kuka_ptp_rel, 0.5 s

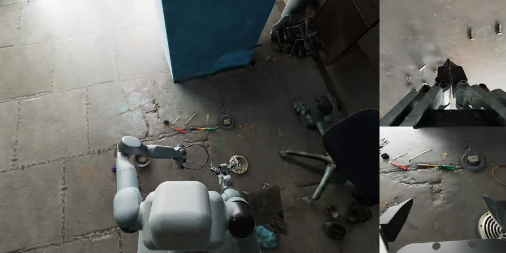R joints -115 72 28 122 11 -13 3, 296 -216 228, 80 11 -59, 14 -99 2, 101. L joints 0 -73 95 -81 39 -10 47, 319 52 31, 0 1 -100, 15 99 1, 3. Camera 77 -24 1554, 33 0 -94, 0 -100 0

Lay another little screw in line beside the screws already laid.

L: PTP_REL {A1 3.30, A2 1.56, A3 -1.18, A4 -2.38, A5 -1.68, A6 8.37, A7 2.00}
L: GRIP(0.0)
